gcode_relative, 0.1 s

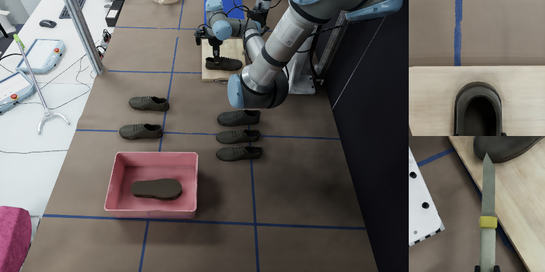R 156 -213 69, 12 22 -97, 88 -47 0, 18. L 362 -41 60, -7 -1 -100, 4 -100 1, 47. Camera 382 1123 1031, 2 -57 -82, -100 -3 -1

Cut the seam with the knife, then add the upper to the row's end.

T1 G91 G1 X-0.3 Y-4.9 Z3.7 A0.0 B0.0 C0.0 S0.3
T2 G91 G1 X0.0 Y0.4 Z5.0 A0.0 B0.0 C0.0 S6.7
